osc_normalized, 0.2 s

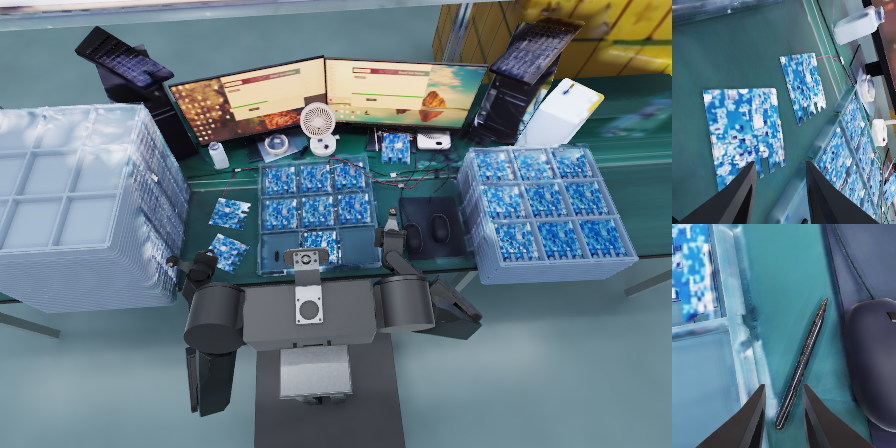R 352 -258 55, 51 -8 -86, -17 -98 -1, 25. L 292 344 122, 79 2 -61, 55 -44 71, 35. Camera -198 -47 1250, 46 -2 -89, -7 -100 -1

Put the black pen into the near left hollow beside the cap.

[-0.009, -0.002, -0.026, 0.002, -0.005, -0.002, 0.49, 0.000, 0.000, 0.000, 0.000, 0.000, 0.000, 0.31]
